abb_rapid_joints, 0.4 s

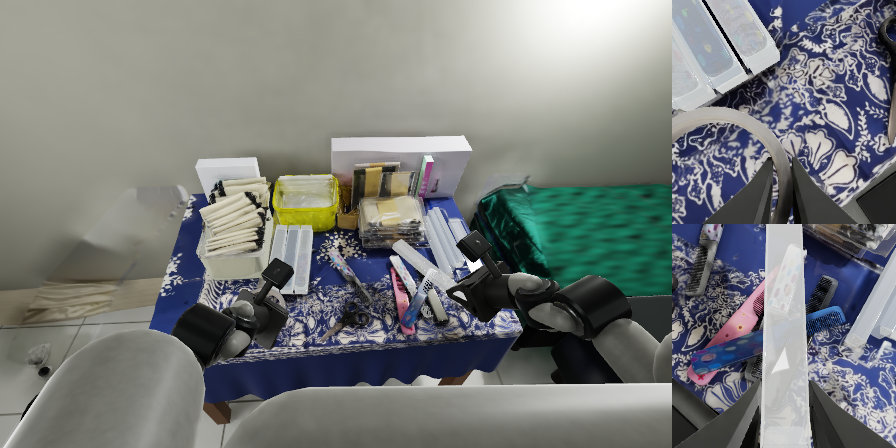R joints 29 49 7 -144 18 52 -25, 424 -178 94, 52 42 -75, 61 -79 -1, 29. L joints 32 45 0 -144 8 57 -21, 396 173 48, 49 -31 -81, -55 -83 -2, 11. Torso joints 440. Base. Camera 64 61 650, 70 -1 -72, -1 -100 0
T_ROB_R: MoveAbsJ [29.2,49.4,7.3,-144.4,18.4,52.1,-24.9], vmax, fine, tool0;
T_ROB_R: g_MoveTo 28.9;
T_ROB_L: MoveAbsJ [31.9,44.6,-0.1,-143.7,8.0,57.0,-20.6], vmax, fine, tool0;
T_ROB_L: g_MoveTo 11.5;
Set_torso [440.0];
Set_base [0.0,0.0,0.0];

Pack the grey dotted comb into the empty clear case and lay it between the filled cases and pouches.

T_ROB_R: MoveAbsJ [22.9,54.9,-3.2,-143.8,17.5,47.9,-25.5], vmax, fine, tool0;
T_ROB_R: g_MoveTo 21.1;
T_ROB_L: MoveAbsJ [32.4,46.7,0.2,-139.2,8.6,51.9,-21.7], vmax, fine, tool0;
T_ROB_L: g_MoveTo 3.7;
